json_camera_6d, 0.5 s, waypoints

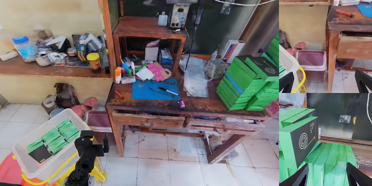R 556 -93 482, -4 -56 83, -2 -83 -56, 57. L -200 195 639, -2 -46 89, 100 0 2, 89. Base. Camera 629, 1 -68 -73
{"right": {"position": [0.556, -0.093, 0.482], "rotation": [-0.999, 0.039, -0.017, -0.023, -0.826, -0.563], "gripper": 0.057}, "left": {"position": [-0.200, 0.195, 0.639], "rotation": [0.012, -0.888, -0.460, 1.000, 0.003, 0.020], "gripper": 0.089}, "base": [0.000, 0.000, 0.000]}

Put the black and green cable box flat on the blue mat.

{"right": {"position": [0.562, -0.058, 0.503], "rotation": [-0.998, 0.048, -0.050, -0.002, -0.740, -0.673], "gripper": 0.056}, "left": {"position": [-0.200, 0.195, 0.639], "rotation": [0.011, -0.888, -0.459, 1.000, 0.003, 0.020], "gripper": 0.089}, "base": [0.000, 0.000, -0.003]}
